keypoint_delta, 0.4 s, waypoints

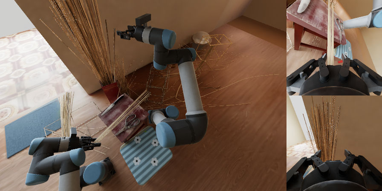R -111 327 637, -82 14 56, 57 10 81, 85. L -293 744 110, 79 59 15, 56 -62 -54, 55. Camera 1075, 0 85 53, 100 0 0

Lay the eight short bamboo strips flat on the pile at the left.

R500500499498501498503502505 L488524544502449447553450396
